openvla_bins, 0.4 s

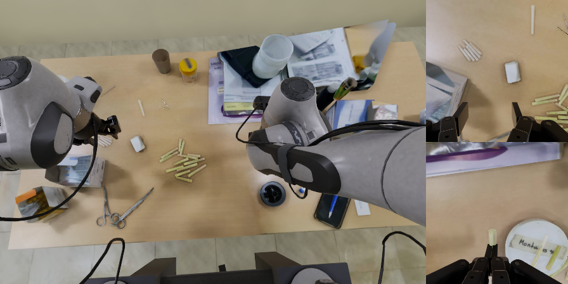R 175 12 812, 1 35 94, 100 6 -3, 3. L -316 -9 690, -1 27 96, 94 -33 11, 60. Camera 839, 0 -31 -95

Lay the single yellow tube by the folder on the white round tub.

150 139 135 128 140 162 1 139 117 172 107 132 111 172
